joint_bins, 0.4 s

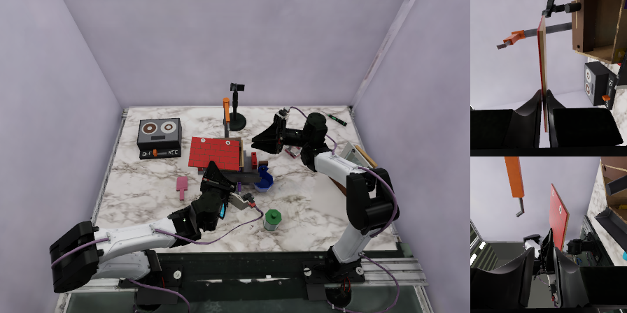R joints 13 100 62 39 -67 90, 355 -44 280, 17 99 1, 0 1 -100, 26. L joints -65 67 33 27 -49 91, 272 93 259, 96 -26 -8, -5 13 -99, 5. Camera -158 45 954, 56 -2 -83, -2 -100 2

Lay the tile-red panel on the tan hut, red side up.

128 127 128 128 128 128 78 128 128 129 129 127 129 0
